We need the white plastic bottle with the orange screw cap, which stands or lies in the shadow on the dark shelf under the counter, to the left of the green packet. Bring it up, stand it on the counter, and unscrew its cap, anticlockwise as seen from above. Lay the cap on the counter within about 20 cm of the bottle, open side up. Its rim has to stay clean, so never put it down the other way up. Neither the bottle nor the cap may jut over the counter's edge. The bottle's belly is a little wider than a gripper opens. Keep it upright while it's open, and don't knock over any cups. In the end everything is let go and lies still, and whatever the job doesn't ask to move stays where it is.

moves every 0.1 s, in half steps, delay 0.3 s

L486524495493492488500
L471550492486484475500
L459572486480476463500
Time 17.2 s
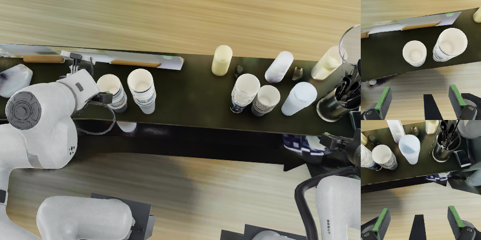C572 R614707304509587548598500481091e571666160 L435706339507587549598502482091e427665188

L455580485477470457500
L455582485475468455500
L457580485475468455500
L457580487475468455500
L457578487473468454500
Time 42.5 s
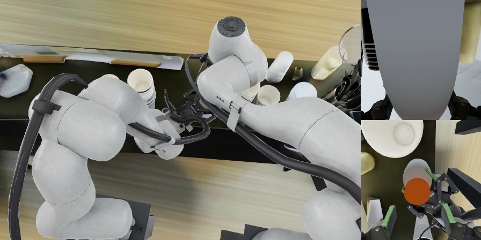C572 R530742358500600500493500400075e584646256 L535768363581504558442500581079e444655297

L500508496
L500508496
L500508494
R502524498 L500506496
R502544498 L500504498
R502556498 L500502498
R502548498
R502544498
R502538498
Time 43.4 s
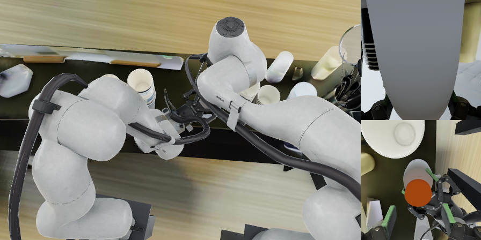C572 R530745359501600499493499400075e585647257 L535768363581504558442500581079e444655297

R502534498
R500532496 Le488502505
R500528496 Le488502505
R502526496
R502526498
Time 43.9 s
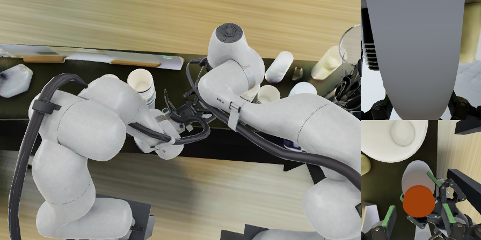C572 R530752359500600498493498400075e586648261 L535768363581504558442500581079e444655297

R502526498
R502520496
R502514496
R502508496
R502506496
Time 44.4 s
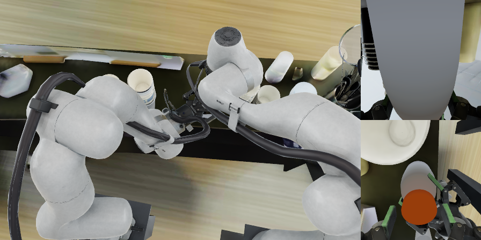C572 R530756359500600498493498400075e586649262 L535768363581504558442500581079e443655298

R502504496
R504504496
R506500496
R506498498
R506498498
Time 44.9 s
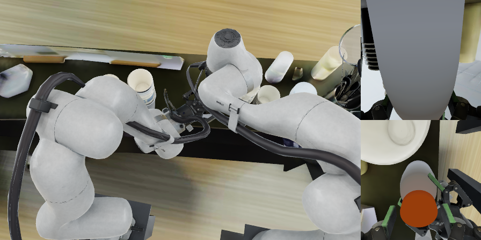C572 R530757359500600499493499400075e586649262 L535768363581504558442500581079e443655298

R506498498
R504498498
R504498496
R504498496
R504496496
R504496496
R506496498
R504496500502500498492
R502496502502500498492
R502496500502500498460
R500496500502500500460
R502496500502500500460
R502496500502502500460
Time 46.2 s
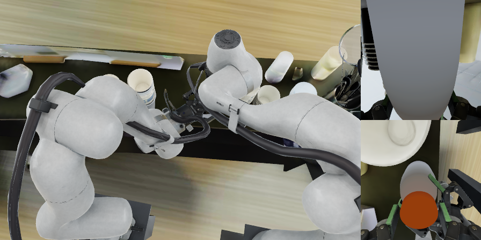C572 R530757359500600499493499400064e586649262 L535768363581504558442500581079e443655298

R502496500502502500460
R502496500502502500460
R502496500
R502496500
R502496500
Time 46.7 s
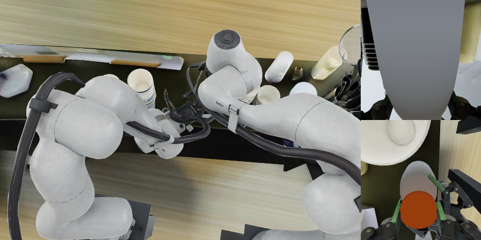C572 R530757359500600499493499400056e586649262 L535768363581504558442500581079e443655298

R502496500
R502494500
R500490500
R500490500500486500490
R500488500500472500490
R500488500500428500490
R500488502500388500490
R500488502500364500490
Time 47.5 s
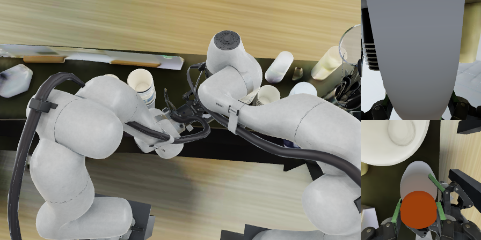C572 R530757359500600500494500400056e586649262 L535768363582504558442500582079e443655298

R500488502500352500490 L498504498
R498488504500350500490 L498504498
R498488504498348502490 L498504498
R498486506498376502490 L498504498
R496486506498402502490 L498502498
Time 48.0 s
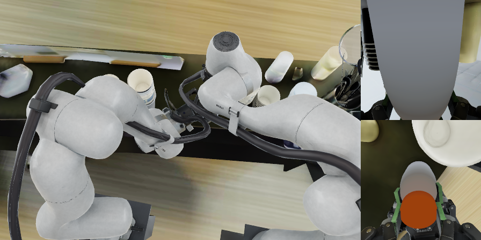C572 R530757359501600501565500424056e587649262 L535768362582504558442500582079e443655298

R496484506498438502490 L498502498
R496484506498462502490 L498502498
R496480506496478502490 L498502498
R496476506496486502490 L498502498
R496466506496490502490 L498502498
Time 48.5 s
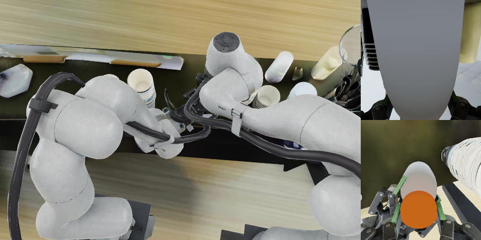C572 R530756359501600502595500469056e589649262 L535768363582505558442500582079e443655298

R496454506496490502490 L498502498
R496440506498492502490 L498502498
R496428506498492502490 L498502498
R496438504498492504490 L498502498
R496452504496492504490 L498502498
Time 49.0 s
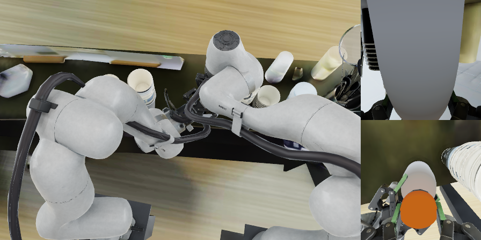C572 R530753359502600502596499472056e589649261 L535768363582505558442500582079e443655298

R500472494492494502490 L498502498
R501484490490494503490 L498502498
R499486488490494505490 L498502498
R499486488490494505490 L498502498
R499486490490494505490 L498502498
